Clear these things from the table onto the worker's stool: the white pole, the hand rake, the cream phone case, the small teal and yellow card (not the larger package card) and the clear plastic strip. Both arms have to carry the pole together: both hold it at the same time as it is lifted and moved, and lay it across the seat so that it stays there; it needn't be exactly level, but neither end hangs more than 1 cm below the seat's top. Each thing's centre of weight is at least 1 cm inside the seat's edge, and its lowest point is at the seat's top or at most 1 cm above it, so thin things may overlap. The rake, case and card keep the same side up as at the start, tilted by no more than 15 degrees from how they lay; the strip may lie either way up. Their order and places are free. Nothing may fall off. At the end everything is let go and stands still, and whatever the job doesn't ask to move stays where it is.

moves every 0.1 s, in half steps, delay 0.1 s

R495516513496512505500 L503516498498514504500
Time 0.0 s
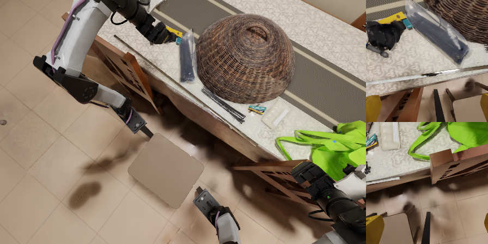C577 R598630231533589531566501425095 L479630363533589532567502426094

R490532524493526510500 L505534494495526506500
R487550536490538514500 L509552489491540511500
R489558540489548515500 L514560488489548512500
R492558537489556515500 L516560488491554511500
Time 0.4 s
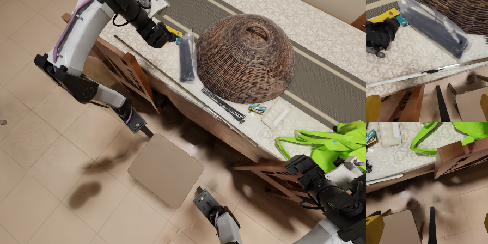C577 R595635236529592525560502420095 L479635361532591526559502419094

R495554538490560514500 L516562488491556511500
R495554535490562514500 L514562488492556513494
R493556535492562516500 L515560487492558513494
R488556535492562516485 L514562485494558512485
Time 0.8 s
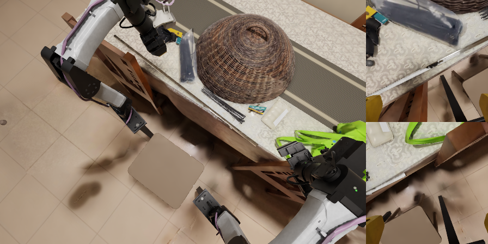C577 R592645243525596513540502408095 L481645360529595513537502407091

R485556535493560517485 L515562482495558513489
R484556536493560517481 L513562481495558513483
R483556534494558519489 L516560481496560515488
R480554538497558520483 L513562484496558515482
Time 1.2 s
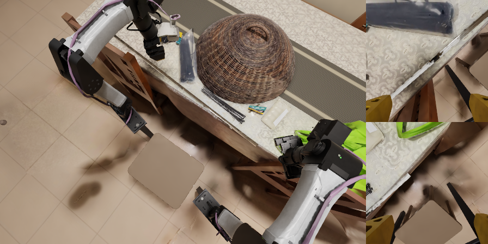C577 R590655250517599503514500401073 L482654358524597504512501401070

R477550541499556520489 L511564485499558516489
R476550546502556520483 L507566485500556517483
R476550549505556521489 L505566487501556519488
R476550553508556521490 L504564488504556519493
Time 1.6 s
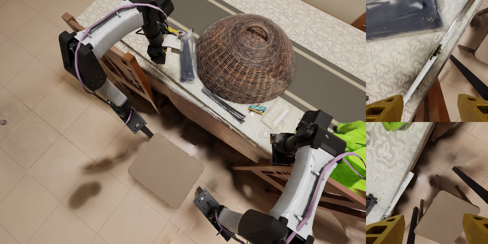C577 R587664256506600497488497401052 L484664356517599497485500401048

R476550553508556521495 L504564488504556519500
R474552553509554520500 L501564487505556518500
R472554554509554523500 L502564489505556518500
R471556550509550523500 L500564490505552518500
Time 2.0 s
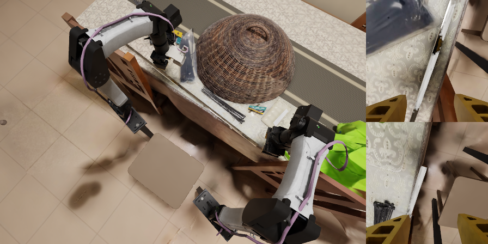C577 R585672264497600501463500407045 L486673355508600497459501409045

R472552544508546521500 L501560492506546515500
R475546537505540518500 L500554493505540514500
R478540528505530514500 L497542495503526510500
R482536520503520510500 L495530496500516507500
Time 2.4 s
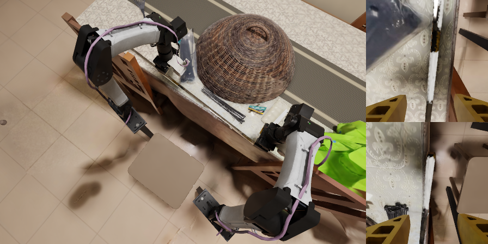C577 R582679270489599507444500417045 L487682354502600500441501420045

R485534510500514507500 L492522496497510507500
R489530508499510506500 L491520491497508507500
R487528506499508506500 L490520490495506506500
R488526504497506507500 L488520486495504506500
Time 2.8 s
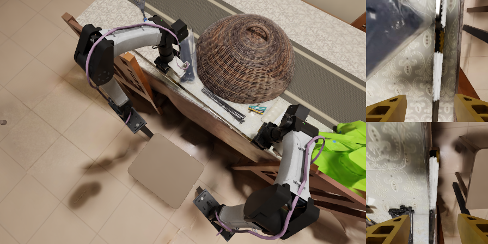C577 R582683272488599511438501422045 L488684355502600502437503422045

R487528502497506507500 L488518486493504507500
R487526502496504505500 L489518488493504507500
R487520499495502506500 L489514488493504507500
R487514499496502505500 L488512486493504507500
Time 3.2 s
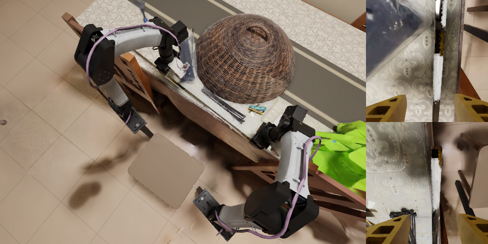C577 R582686273488598512435501424045 L488686355502600503437503423045

R488510496493500505500 L488510486493504507500
R488508496495500503500 L487510485493504507500
R488508494493500505500 L487510485493502507500
R488508494493500505500 L488510486495502506500
